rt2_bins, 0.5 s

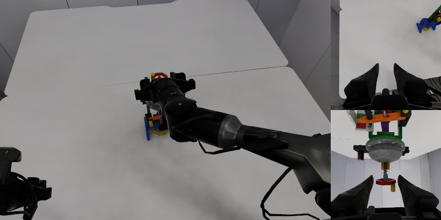R 447 13 246, 90 11 -43, -13 99 -1, 60. L 220 319 176, 50 -5 -87, -11 -99 0, 36. Camera 14 44 688, 60 -6 -80, -10 -99 0

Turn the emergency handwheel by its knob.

0 115 127 142 128 128 128 100 128 128 128 128 128 128 163
